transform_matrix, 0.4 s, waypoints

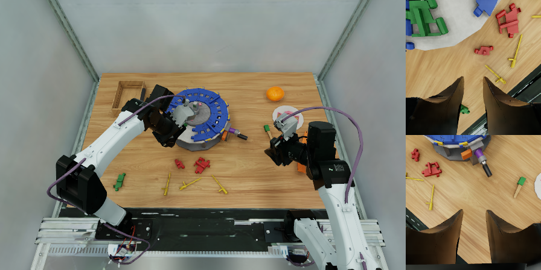R 228 -211 215, 63 56 -54, 66 -75 0, 36. L 286 139 158, 21 -34 -92, -82 -58 3, 29. Camera -142 -3 941, 50 2 -86, 2 -100 -2
right matrix: 0.409 0.662 0.628 0.228 0.359 -0.749 0.556 -0.211 0.839 -0.002 -0.544 0.215; gripper: 0.036
left matrix: 0.536 -0.817 0.211 0.286 -0.743 -0.576 -0.340 0.139 0.400 0.025 -0.916 0.158; gripper: 0.029

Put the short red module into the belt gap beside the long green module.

right matrix: 0.409 0.662 0.628 0.228 0.359 -0.750 0.556 -0.211 0.839 -0.002 -0.544 0.215
left matrix: 0.449 -0.857 0.253 0.260 -0.746 -0.516 -0.421 0.133 0.491 0.000 -0.871 0.109; gripper: 0.030
